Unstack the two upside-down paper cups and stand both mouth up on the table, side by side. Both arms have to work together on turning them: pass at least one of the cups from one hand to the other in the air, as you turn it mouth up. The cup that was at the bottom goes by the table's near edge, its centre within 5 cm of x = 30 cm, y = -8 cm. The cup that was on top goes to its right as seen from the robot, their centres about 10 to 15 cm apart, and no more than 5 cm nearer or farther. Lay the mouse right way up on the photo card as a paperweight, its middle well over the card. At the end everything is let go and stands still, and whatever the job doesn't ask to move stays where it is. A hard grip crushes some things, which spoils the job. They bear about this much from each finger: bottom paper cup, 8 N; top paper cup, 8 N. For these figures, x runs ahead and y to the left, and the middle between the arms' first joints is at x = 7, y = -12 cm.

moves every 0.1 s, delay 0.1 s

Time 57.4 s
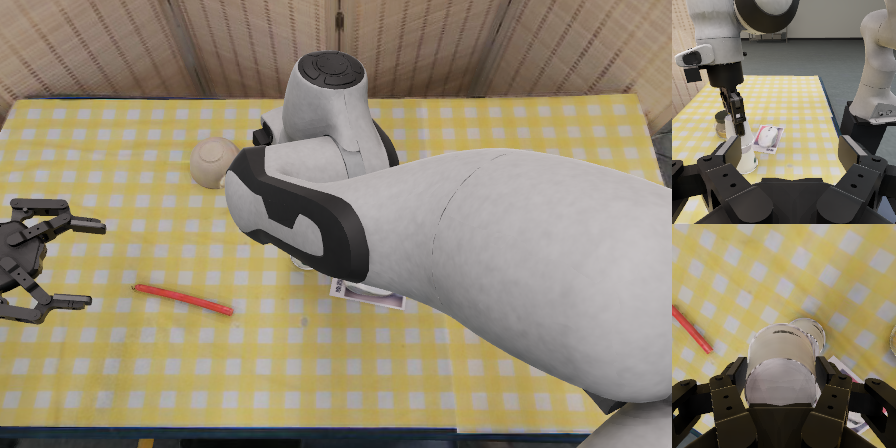C566 R483679326478597492583523552059e546558241 L430638293594535502502499400084e423551208

R509466486495504523500
R510468484494504522500
R511469483494504522500
R511471483494504522500
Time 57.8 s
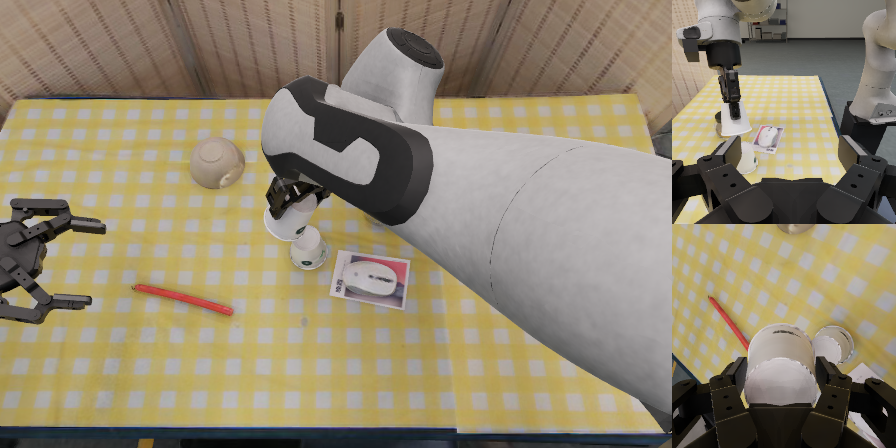C566 R483669326452587486575548546059e550556238 L430638293594535502502499400084e423551208

R510471484494505522500
R511472484493505522500
R511473484493505522500
R512473484493505522500
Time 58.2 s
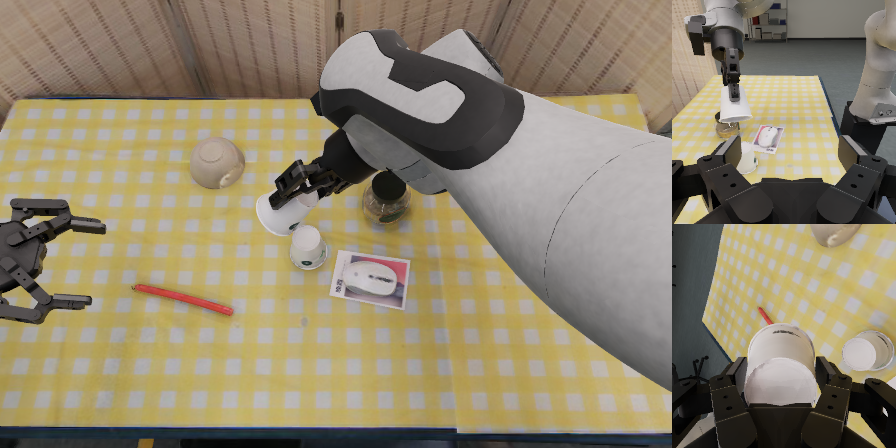C566 R482658324428567482558572538059e553555236 L430638293594535502502499400084e423551208

R512474484493505521500
R512474484492505521500 L503499502500500498500
R511474484492505522500 L507498504500500496500
R510475484492505522500 L516495509500500491500
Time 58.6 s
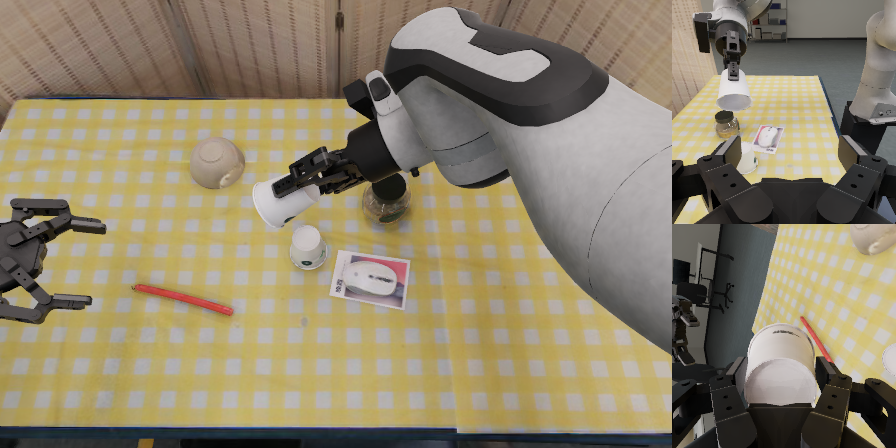C566 R483648323413544480538588530059e556555236 L430638293594535501502499400084e423551208

R510476484492505522500 L525491514500500485500
R509478484491505522500 L531489517500500480500
R508479485491504522500 L533491519500501478500
R508481485490504523500 L531494522500501477500
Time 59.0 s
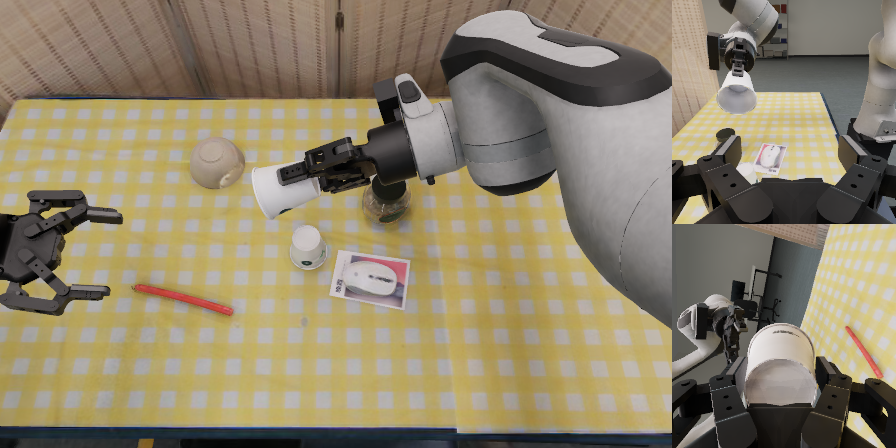C566 R484638321404519482515596522059e558555237 L439633296598521502503499400084e423551211

R507482487490504523500 L530497524500501477500
R507484488489504523500 L529498525501500477500
R507485488489504523500 L529498525502500477500
R507484488489504523500 L528497525502500477500
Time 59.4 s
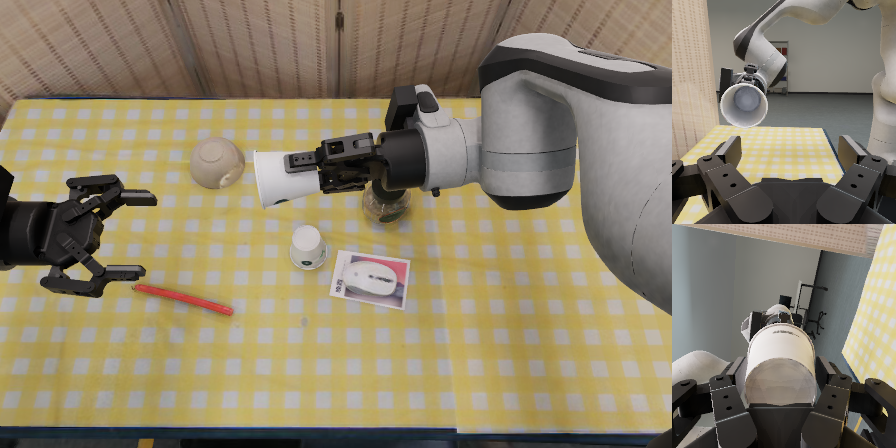C566 R485628320402492485489598514059e560556239 L450630301600500502502498400084e424552220

R506484487489504524500 L528497524502500477500
R506484487489504524500 L527496525502499477500
R505484487489503523500 L527496526503499477500
R504485487489503523500 L527496525503499478500
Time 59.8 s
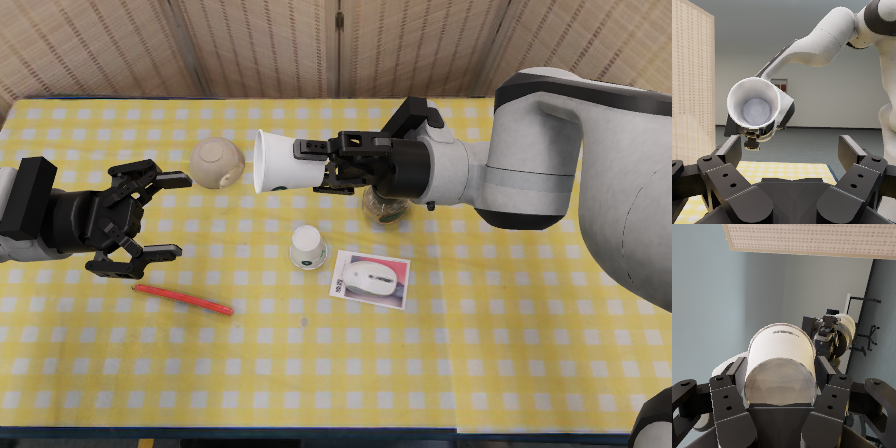C566 R487619319407464491463593507059e561558242 L460626306598480501501497400084e426554231

R503485487489502522500 L526497525503499478500
R502491487491502518500 L527496522503498482500
R501496487492501513500 L527494520503498486500
R500503489493500507500 L528492516503498491500
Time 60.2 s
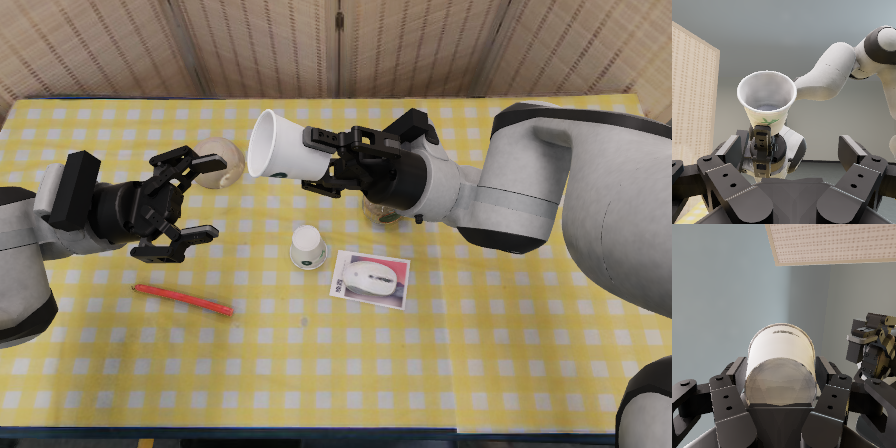C566 R488613318416446495446584503059e561559245 L470624310594465501500497400084e429556238

R500506490495499503500 L528488512503498494500
R500508491495499500500 L528486509503498495500
R500508491496499499500 L526486508502497497500
R499509491496499499500 L521487507502496498500
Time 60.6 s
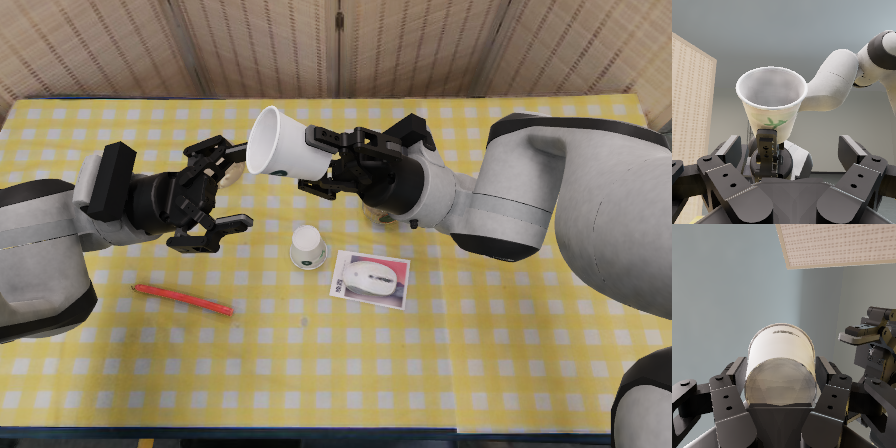C566 R488612317419442497442581503059e561560246 L480621312592460499498498400084e432556240

R498509490496498499500 L517487506501496498500
R498509490496498499500 L513488506501496498500
R498509490496498499500 L510490507500496498500
R498509490496498499500 L508492507500496499500
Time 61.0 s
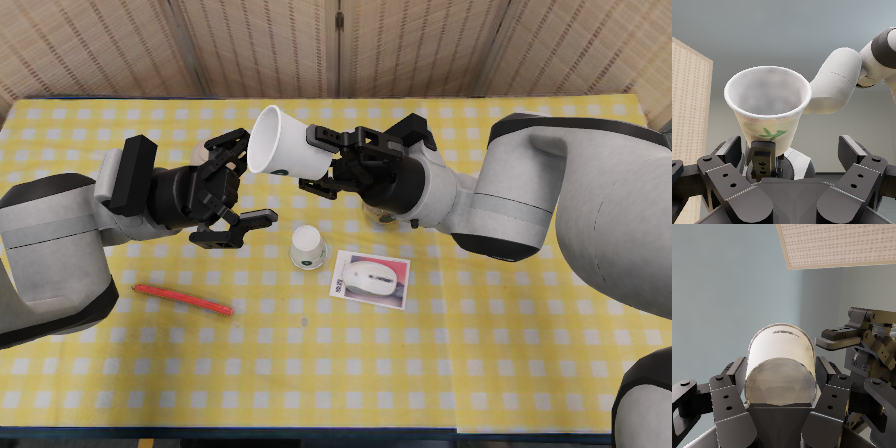C566 R488611318419441497441581503059e561560246 L487617312592460498498500400084e433555237

R498509490496498499500 L507493507500496499500
R498509491496498499500 L505494507500496498500
R498507493497499499500 L505494507500496498500
R499504496 L505493507500496498500
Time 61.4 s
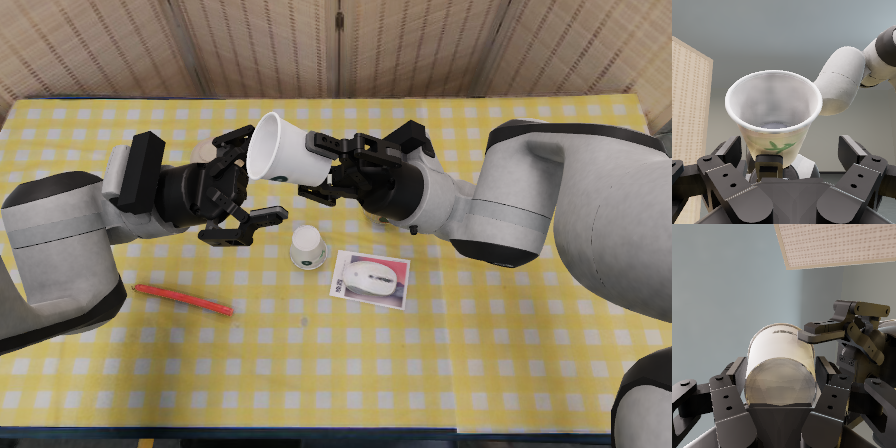C566 R488613316419441498441581500059e561560246 L489616312592460499498499400084e433554235

R499502498 L506494507500496498500
L503494507500496498500
L501496507500496498500
L499497507500496498500
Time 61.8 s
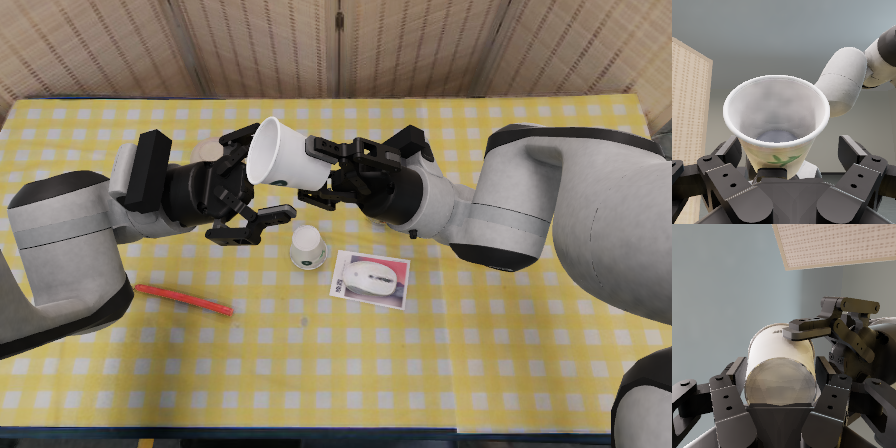C566 R488614315419441498441581500059e561560246 L491615312592460499498499400084e434554234

L498498507500496498500
L497498508500496498500
L497498508500496498500
L498498506501497499500
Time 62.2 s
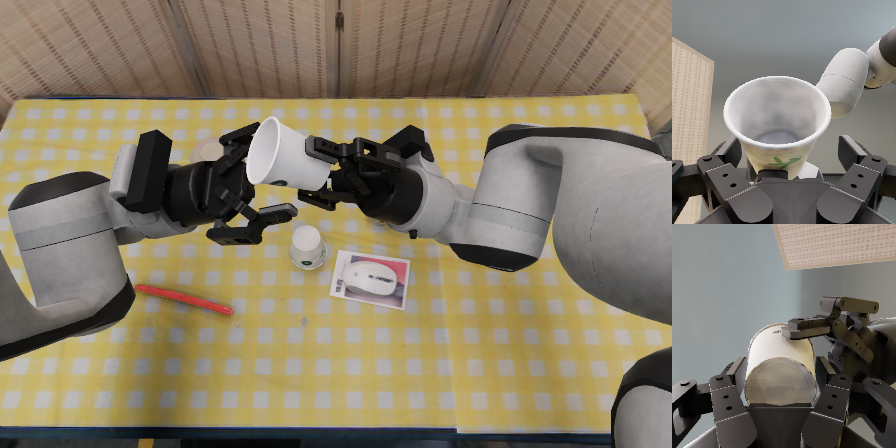C566 R488614315419441498441581500059e561560246 L491615312591459500499499400084e434554233

L498499505
L498499505
L498497507
L499496509
L499496509
L499496508
L499497507
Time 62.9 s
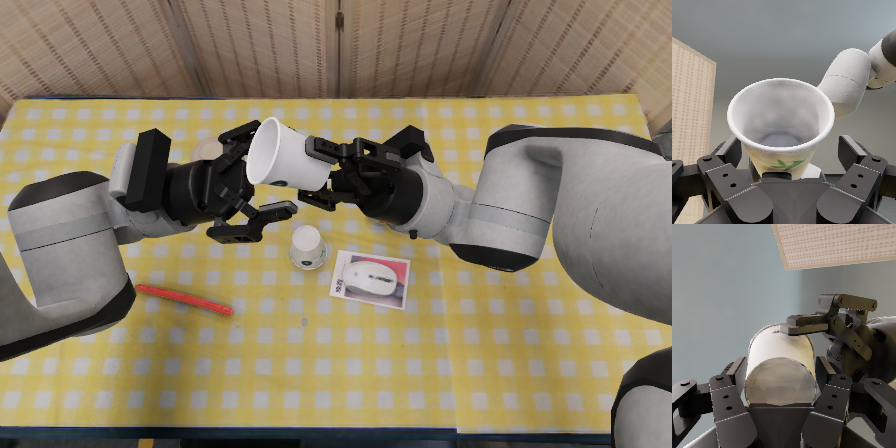C566 R488614315419441499441581499059e561560246 L491615313591459501500499400084e434554233

L499498507
L499498507
L499498507
L499498507
L499498507
L499499506
L499499505
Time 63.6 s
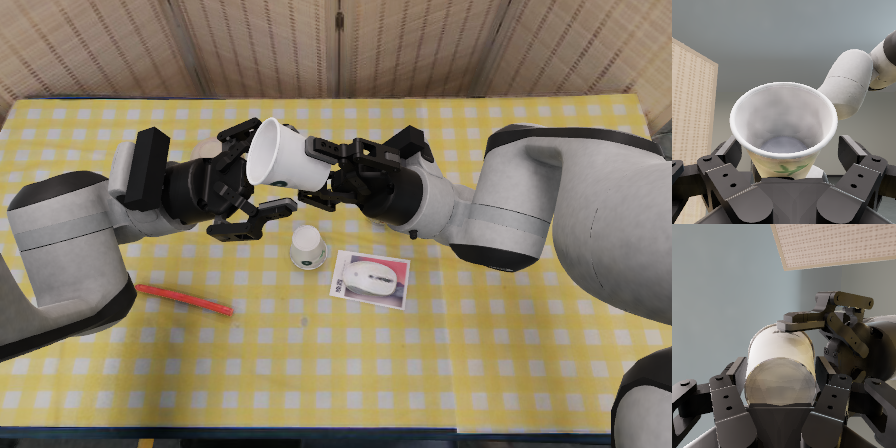C566 R488614315419442499442581499059e561560246 L491614314591459502502500400084e433554233

L500500504
L500500503
L500500503
L500500503
L500500503
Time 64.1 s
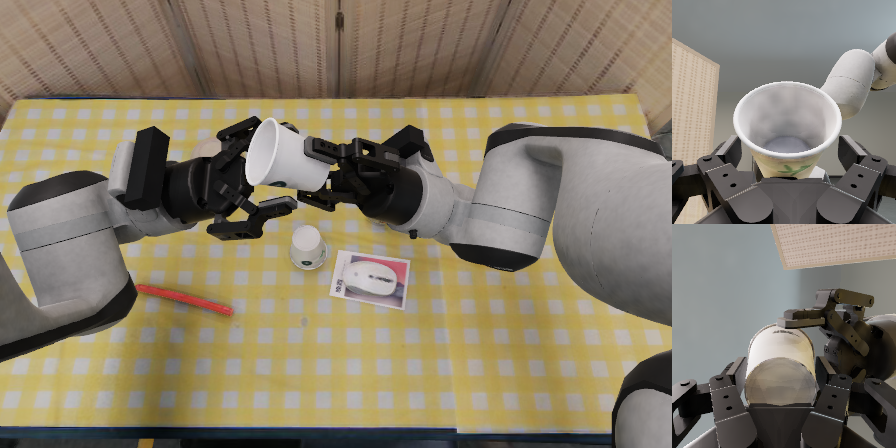C566 R488614315418442498442582499059e561559246 L491614314591459502502500400084e434554233

L500500503
L500500503
L500500502
L500501502
L499502501
L499502501
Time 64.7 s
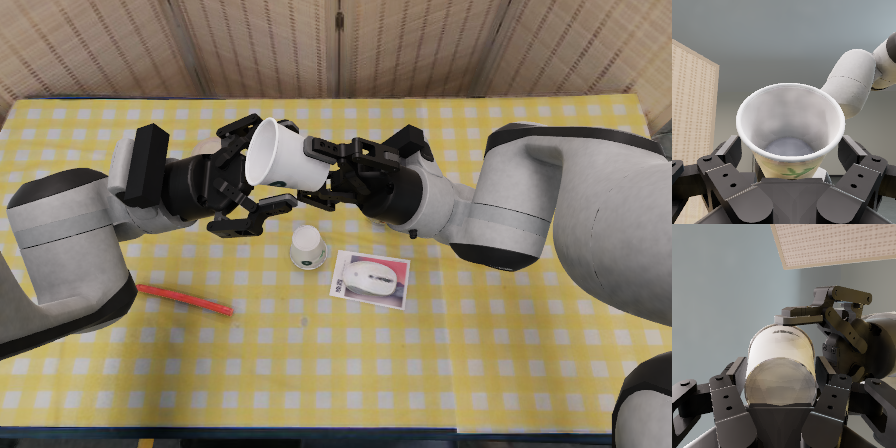C566 R488614315418442498442582499059e561559245 L491614315591459502502500400084e434554233

L499502501
L499502500
L499503499
L499503499
L499503499
L499503499
L499503499
L499503499
L499503499
L499503499
L499503499
L499503499
L499503499
L499502499
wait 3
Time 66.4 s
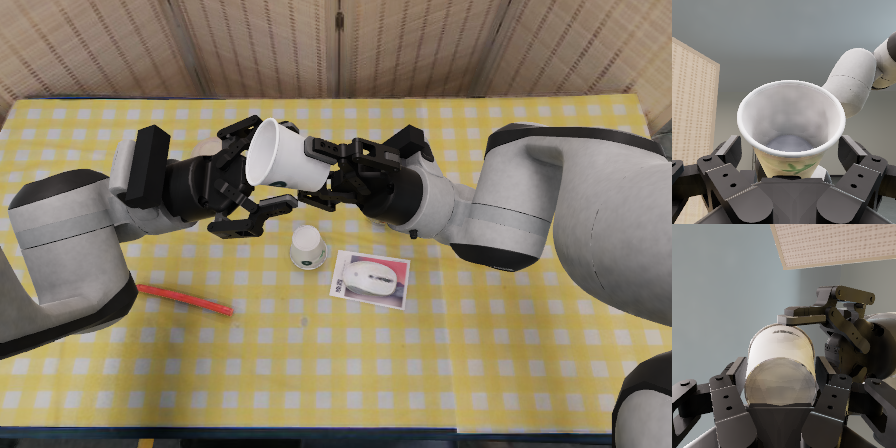C566 R488614315418442498442582499059e561559245 L491614315591459502502500400084e434554234

hold
L499500498500500499479
L499500497500500499479
L499500497500500499480
L499499498500500499495
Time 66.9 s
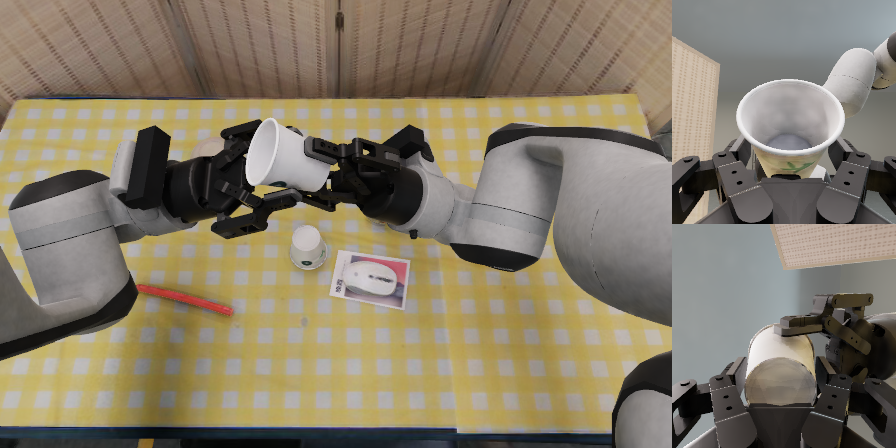C566 R488614315418442498442582499059e561559245 L491615314591459502502499400063e434554234

R504502500 L499498498
R507504500 L499498499
R509506500 L499498499
R508505500 L499498499
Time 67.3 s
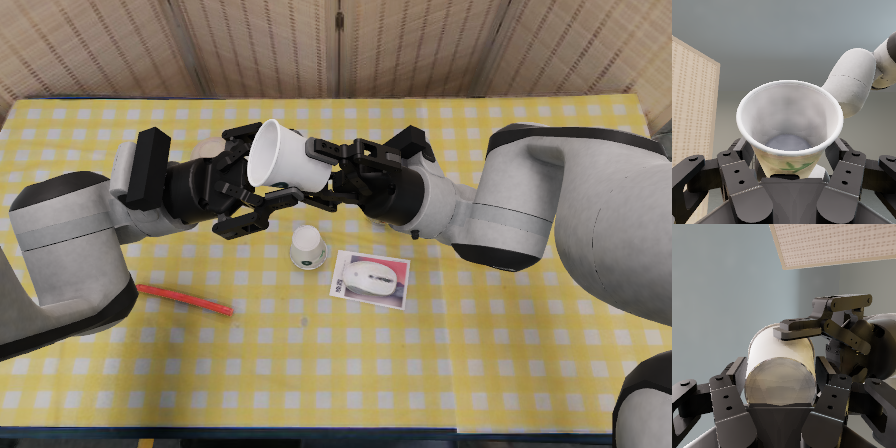C566 R488614315418443498443582499059e561559245 L491615314591459502502499400063e434554234

R508505500 L499498499
R509505500 L499498499
R510506501 L499498499
R511507501 L499498499
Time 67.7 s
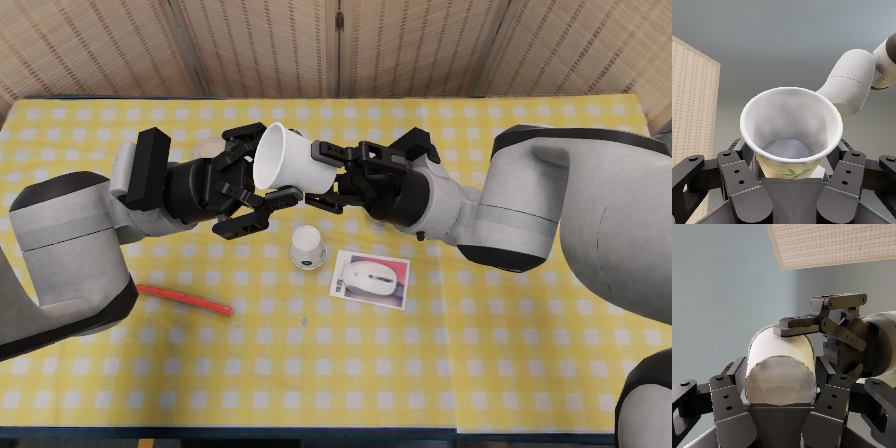C566 R490616315417444498444583499059e562559246 L491615314591459502502499400063e434554234

R510506501 L499498499
R508504501 L500498499
R506503501500500503500
R505502501500500503500
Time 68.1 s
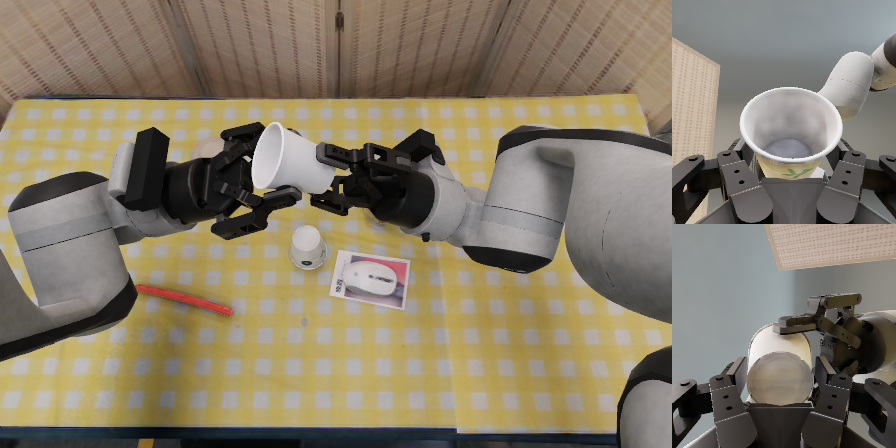C566 R491616315417444498444583498059e562560246 L491614314591458502502499400063e434554234

R505502501501500503500
R505502502501500503500
R505502502501500503500
R505502502501500503500
R505502502501500503500
R505502502501500503500
R505502502501500503500
R503502502
R501502502
R499500502
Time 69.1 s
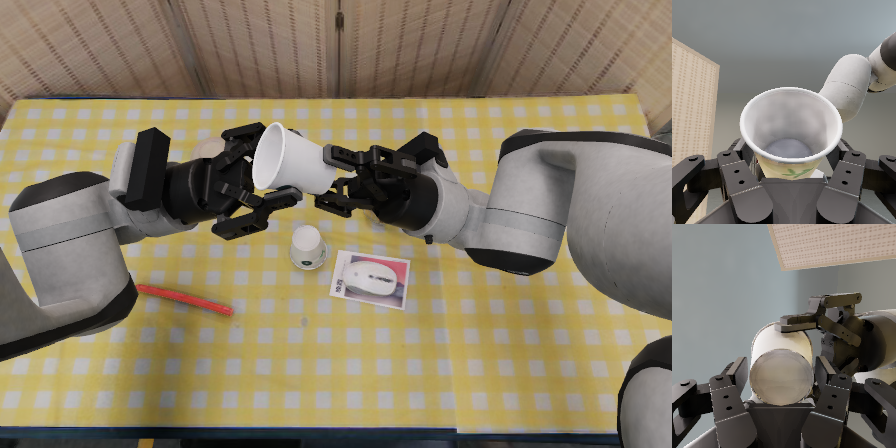C566 R493617315418443499443582498059e562560247 L491614314591458502502499400063e434554234

R498499502
R498499502
R498499502
R498499502
R498499502
R498499502
R498499502
R498499502
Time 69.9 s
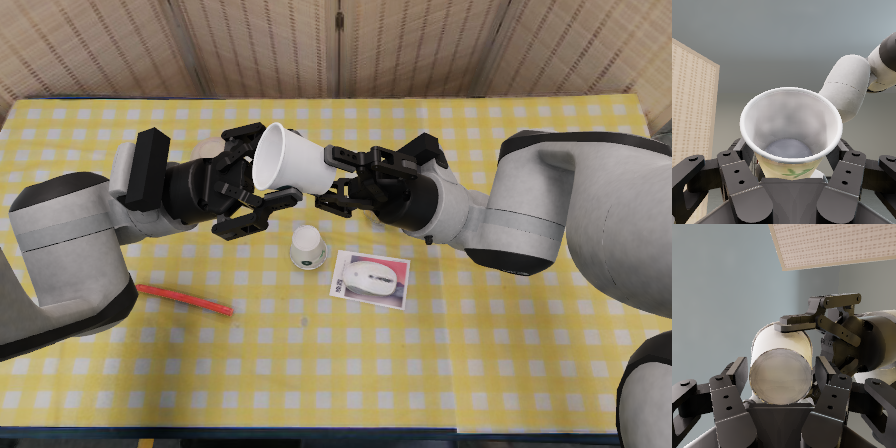C566 R493617315418443499443582499059e563560247 L491614314591458502502499400063e434554234

R498500502
hold
hold
hold
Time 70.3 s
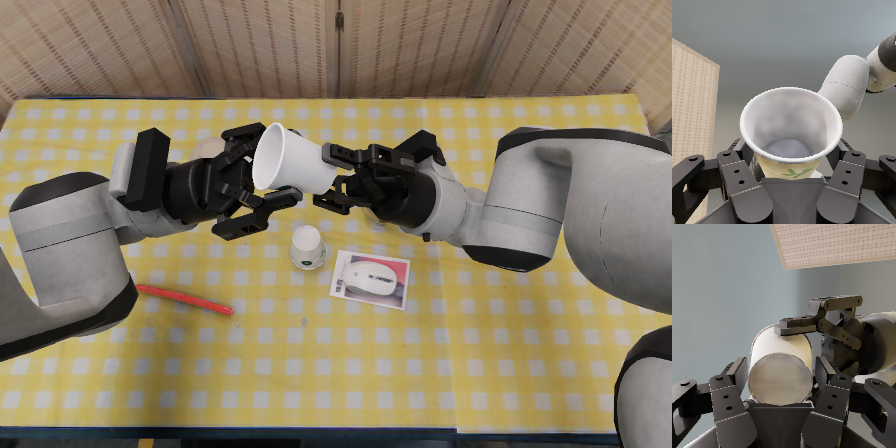C566 R492617315418442498442582499059e563561248 L491614314591458502502499400063e434554234

hold
hold
hold
R501500499499500500515
R501500499499500500515
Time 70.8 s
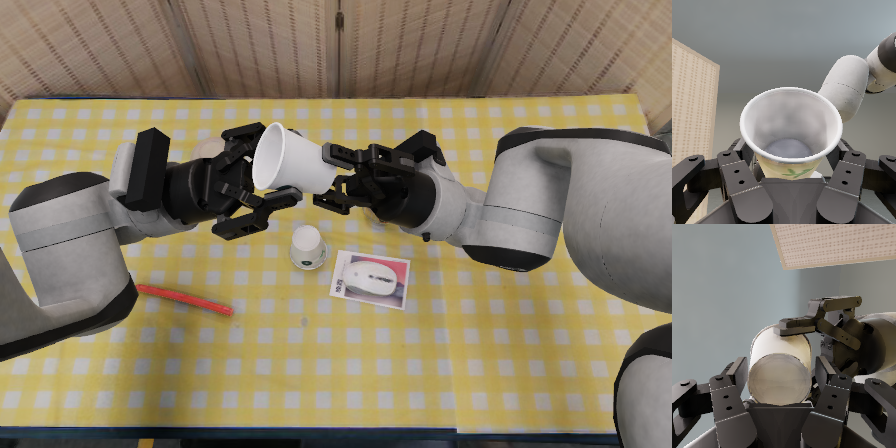C566 R492617315418442498442582499059e563561248 L491614314591458502502499400063e434554234

R509506499499500500515
R517511499499500500505
R528520500500500499500 L500501496
R535528502500500498500 L500502492
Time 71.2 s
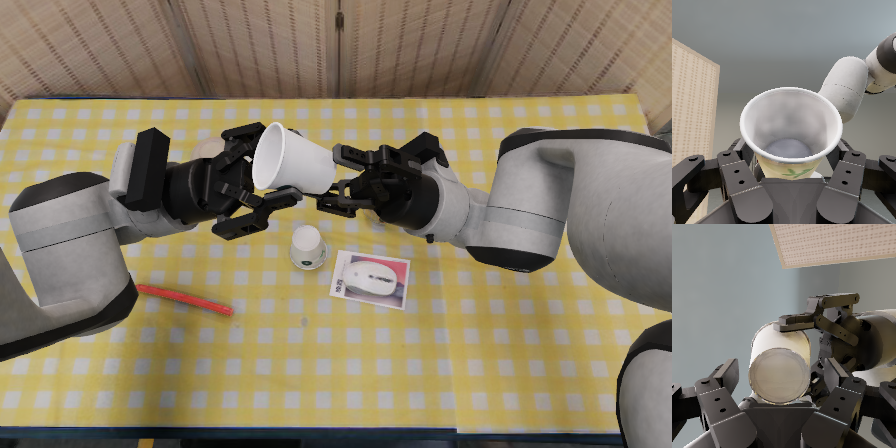C566 R494619315418443497443582499074e564561249 L491614314591458502502499400063e434554234

R530524504 L500502492
R520523506501500494500 L501506479501501502500
R509522506503499489500 L501510466
R501518505504498488500 L502511463501502503500
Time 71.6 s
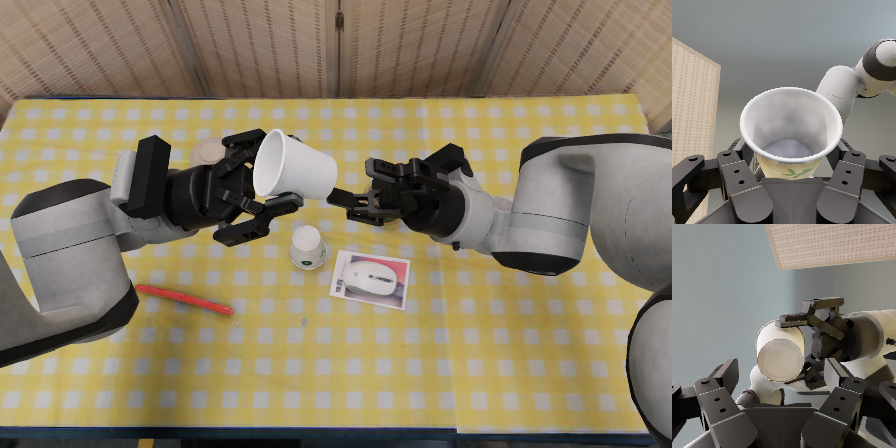C566 R504627315416446497446584499075e568564253 L491616311591458503503499400063e433554232

R496517506505498484500 L505519461501502507500
R493517506505498482500 L507527463501503511500
R492518505505499481500 L509534466501503514500
R491516504506499480500 L512538469502503516500
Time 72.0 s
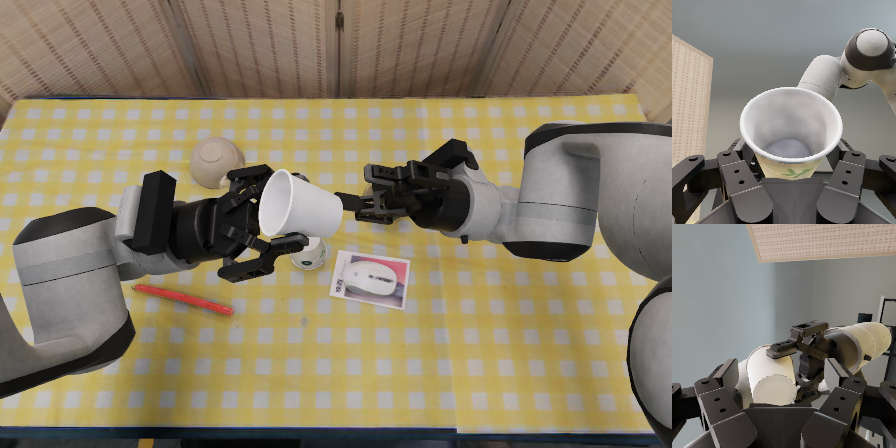C566 R503632316411456492456590501075e568564253 L493622302592462502502499400063e433553229

R490514503506499479500 L514541471502504517500
R490513502506499479500 L515543473503504519500
R491507501505499483500 L512533479502504515500
R492507501505499483500 L512533479502505515500
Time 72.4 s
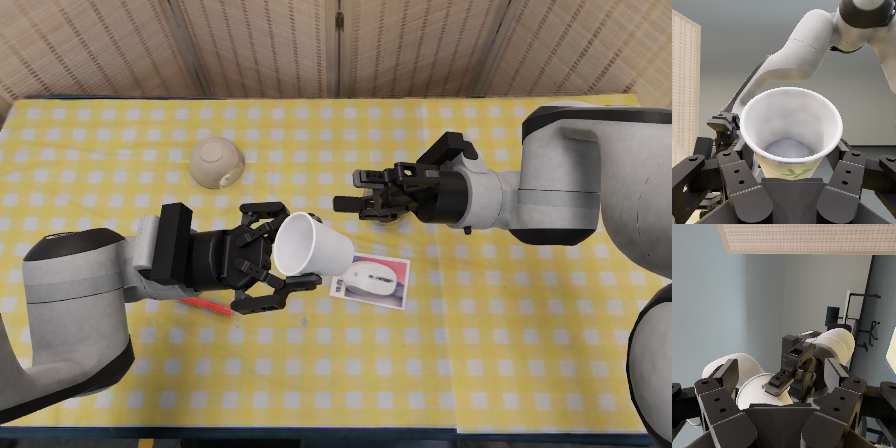C566 R502638317405471488471595505075e567563252 L497633295597475501500500400063e433552226

R492508501504499482500 L512536478503505516500
R492511502504499481500 L514542476503505518500
R494507502503500484500 L511533480503505515500
R494507502503500484500 L511533479502505515500
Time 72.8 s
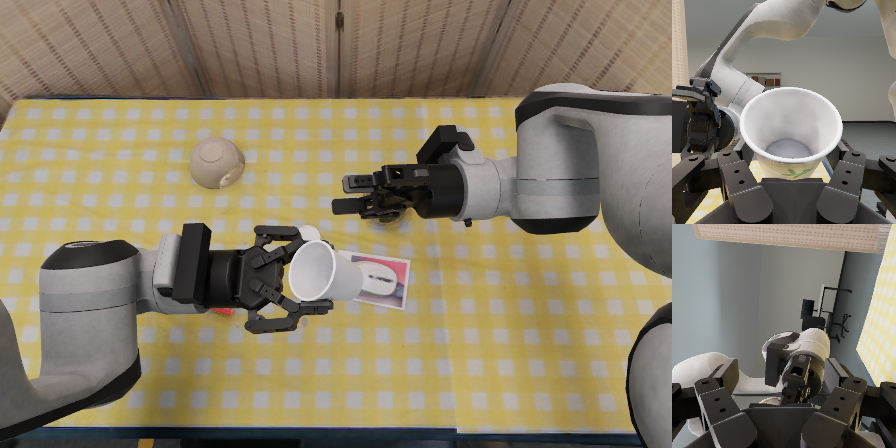C566 R500642318402485485484598510075e565562249 L501644290599489498498500400063e434552225

R494508503503500482500 L511535479503505516500
R494510503503500480500 L513540477503505517500
R495505503502501484500 L510532480503505514500
R494504503502501484500 L511532480502505514500
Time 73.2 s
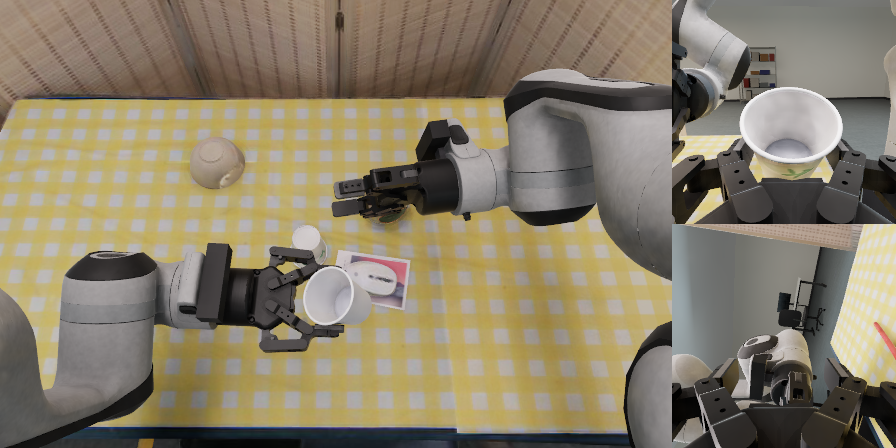C566 R498646318402500482497599515075e564560247 L504655284600502495495500400063e435551224

R495506503502501483500 L511535481503504515500
R494509503503500481500 L513540480503504517500
R495504503502501484500 L511531484503503514500
R494504503502501484500 L512531484502503513500
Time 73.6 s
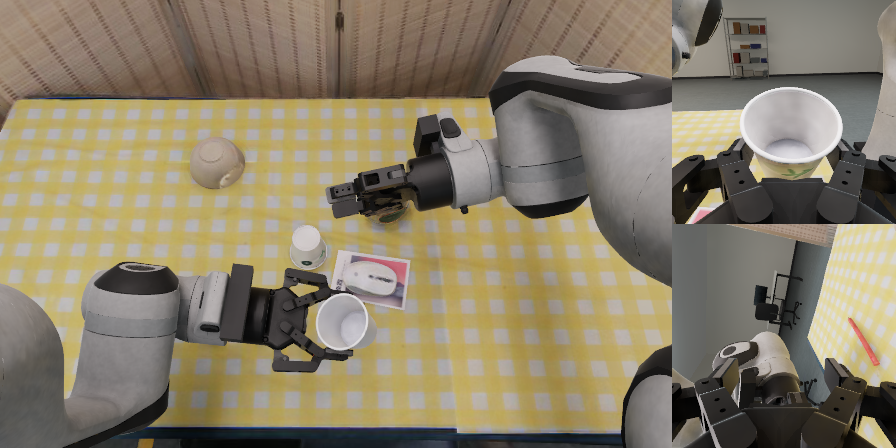C566 R497650319403514481510598519075e562559245 L508665278598516492491500400063e437551224

R494505503502501483500 L512533485503503514500
R494508503503501481500 L513539483503503516500
R495504503502502484500 L511532487503502513500
R494503503503502484500 L512534486502503513500
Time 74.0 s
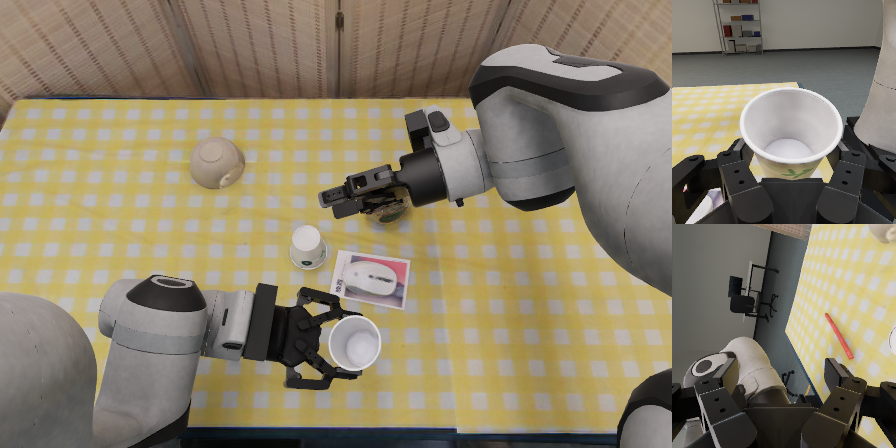C566 R496655320407530479524594524075e560558242 L512676272594531489489500401063e439551224

R494504503503502484500 L512538486502503514500
R494506503503502482500 L514545485502503515500
R494503502502502485500 L512538488502503512500
R494503502503502484500 L511543490501503510500
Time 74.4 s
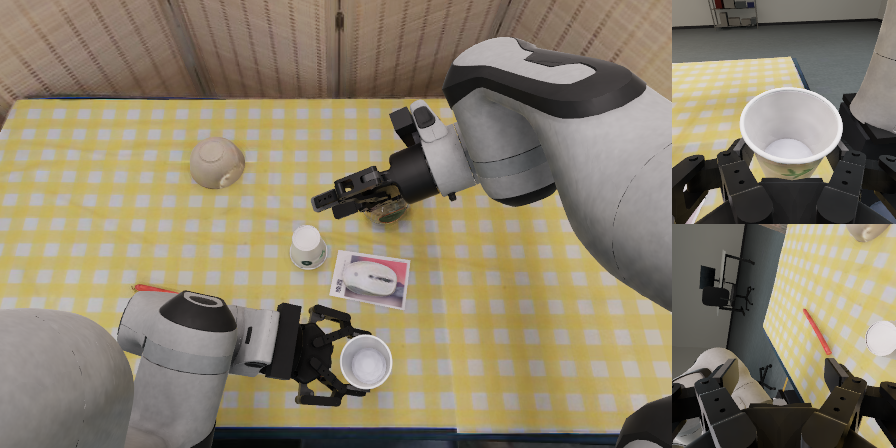C566 R495658320411541479535589528075e559557241 L514683268590541489488500401063e442552224

R494505503504502483500 L509548494501503509500
R494507504504502482500 L508553496501502509500
R492509504505502478500 L508558500500502507500
R491512505506502476500 L509560504500502505500
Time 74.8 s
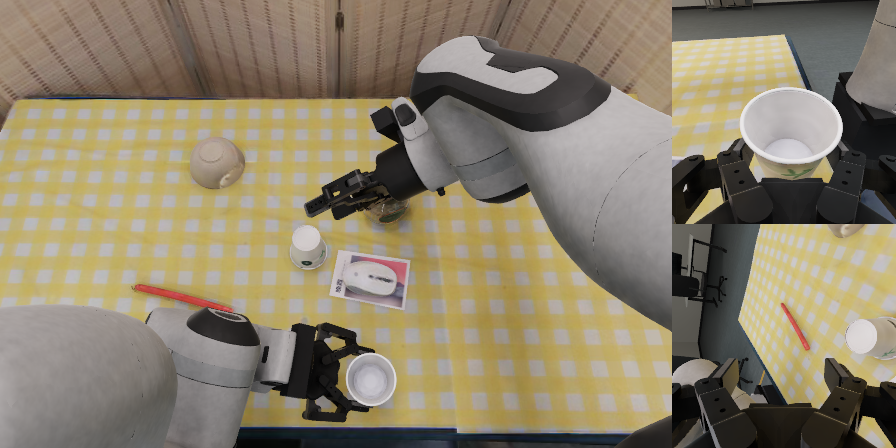C566 R494663321419555479547582533075e556556239 L515693263587548488487500401063e447554229

R490513505508502474500 L508551508500502503500
R490513505508502473500 L507543509500502503500
R491513505509502473500 L508530510
R491513506509502474500 L508519510
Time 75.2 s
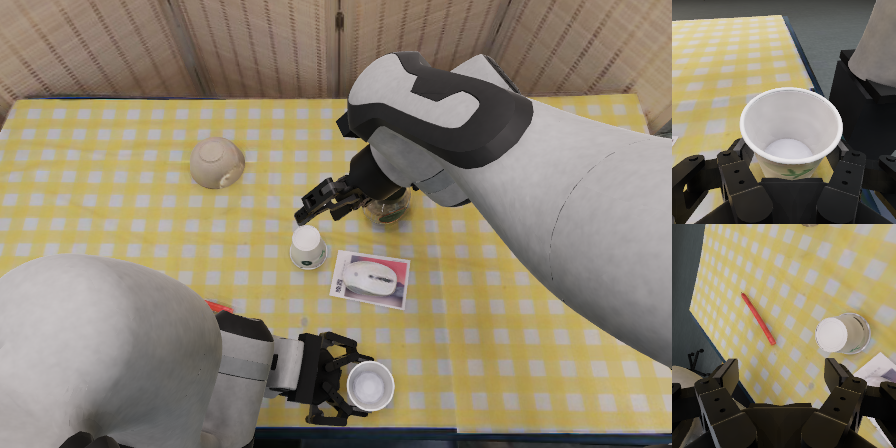C566 R491671322437576481565564541075e553556238 L515705263585551487486499401063e453558240

R491513507509502474500 L507512510
R491515507509502475500 L507509509
R491517508509502475500 L506509508
R489520510510502476500 L506509507
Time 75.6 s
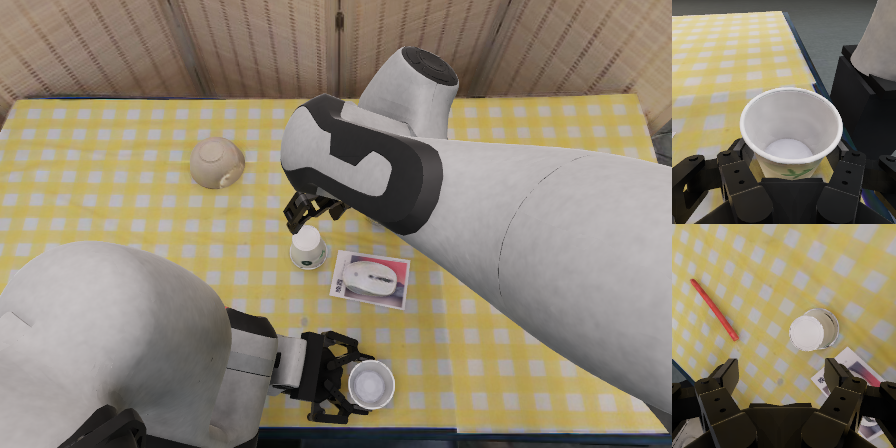C566 R490676323462592486577540549075e549556238 L516706263585551487486499401063e454560243

R488522511510502477500 L506509507
R486522512510502477500 L506509507
R488522512508503482500 L506509507
R489520512507504488500 L506509507
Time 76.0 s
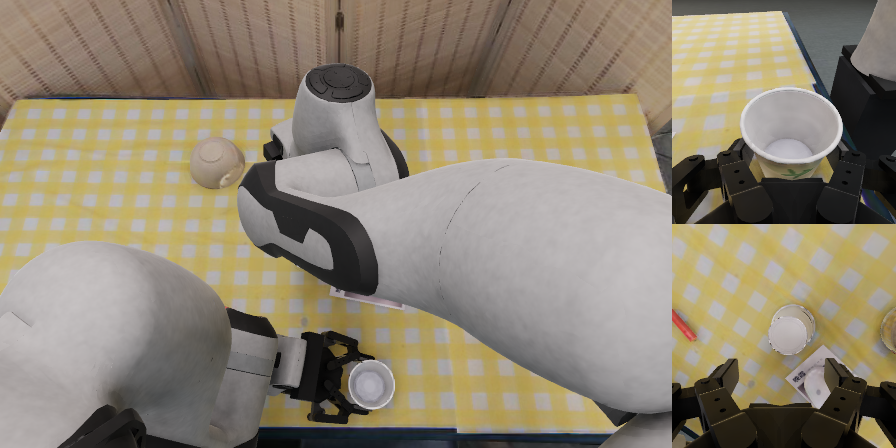C566 R488684324489599493582513555075e545558240 L516706263585551487486499401063e455560243

R492517512505505493500 L505509506
R495514511505505495500 L504509504
R496508510505505497500 L502507502
R495505509504505499500 L500505501
